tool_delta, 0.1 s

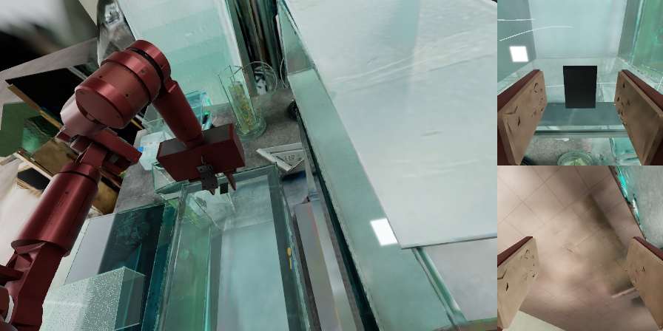R 349 191 -165, 22 97 -7, 51 -6 86, 54. L -167 395 299, 0 100 0, -100 0 -7, 41. Base. Head 34 54. Camera 678, -20 74 64, 96 26 0

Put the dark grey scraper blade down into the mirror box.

R500500500500500500499 L500500500500500500491 B500500500 E500500
